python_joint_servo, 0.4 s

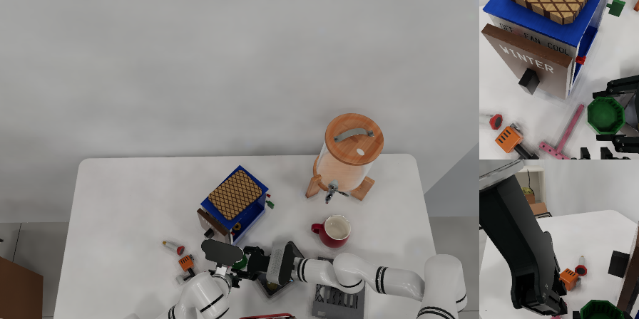R joints 41 86 -162 -89 -5 -1 59, 324 37 118, 29 76 -59, 94 -34 1, 48. L joints -33 -123 120 118 -16 -113 -39, 284 76 135, 31 -9 -95, -34 -94 -2, 17. Camera 55 46 1328, 44 -2 -90, -7 -100 -1
right.servo_j([0.716, 1.498, -2.829, -1.558, -0.080, -0.014, 1.028])
right.gripper.move(0.048)
left.servo_j([-0.570, -2.146, 2.099, 2.061, -0.271, -1.974, -0.681])
left.gripper.move(0.017)

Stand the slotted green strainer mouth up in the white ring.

right.servo_j([0.428, 1.665, -2.588, -1.482, -0.159, 0.232, 1.002])
right.gripper.move(0.005)
left.servo_j([-0.416, -2.005, 2.290, 2.104, -0.254, -1.748, -0.649])
left.gripper.move(0.018)
